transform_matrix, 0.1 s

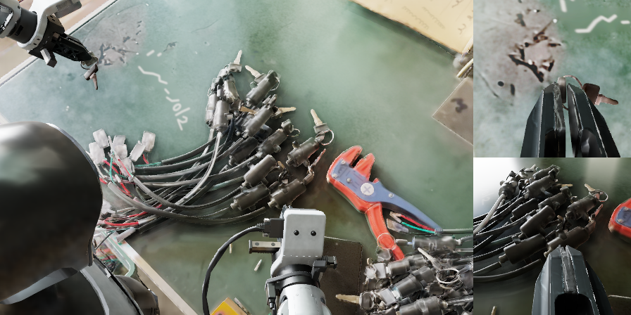R 283 -70 70, 64 67 -37, 70 -71 -8, 0. L 264 357 47, 52 -33 -79, -26 -94 22, 6. Camera 49 -199 758, 32 31 -90, 70 -72 0
right matrix: 0.318 0.696 0.644 0.283 0.209 -0.714 0.668 -0.070 0.925 -0.078 -0.372 0.070; gripper: 0.000
left matrix: 0.813 -0.263 0.520 0.264 -0.093 -0.939 -0.331 0.357 0.575 0.221 -0.787 0.047; gripper: 0.006

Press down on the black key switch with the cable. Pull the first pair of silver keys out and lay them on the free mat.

right matrix: 0.316 0.695 0.645 0.283 0.210 -0.715 0.667 -0.070 0.925 -0.076 -0.372 0.070
left matrix: 0.840 -0.237 0.489 0.257 -0.097 -0.951 -0.295 0.368 0.535 0.200 -0.821 0.035; gripper: 0.000
